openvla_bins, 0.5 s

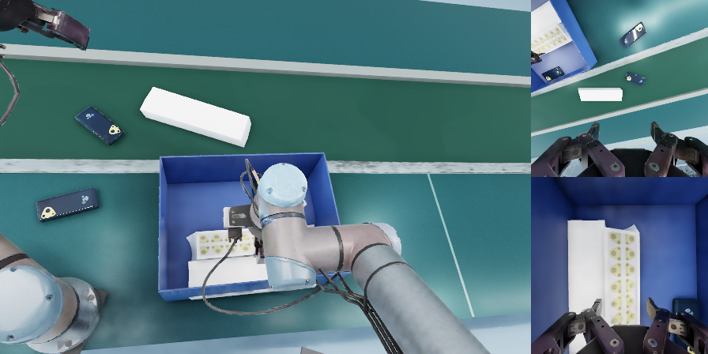R -21 147 824, -16 44 88, -10 -90 43, 79. L -328 -224 537, -1 -5 100, -95 -30 -3, 87. Camera 862, 16 -44 -88

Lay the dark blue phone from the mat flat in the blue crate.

128 128 128 128 128 128 255 128 128 128 128 128 128 254
